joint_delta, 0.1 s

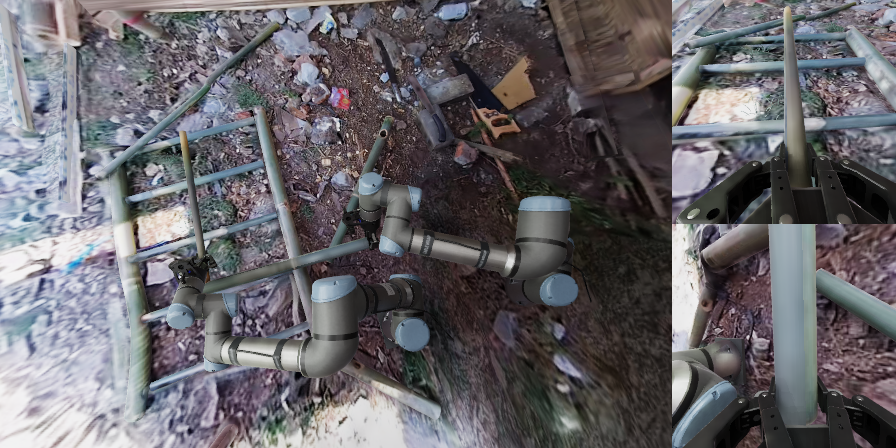R joints -29 -131 -58 -94 118 -31, 353 330 179, -50 5 -86, 86 -1 -50, 48. L joints -13 -129 -74 -52 49 72, 478 968 189, 68 3 -73, 0 -100 -4, 29. Camera 255 494 1256, 19 -5 -98, -26 -96 0

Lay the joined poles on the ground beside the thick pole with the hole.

R488528460508497487460 L493525455526503490471
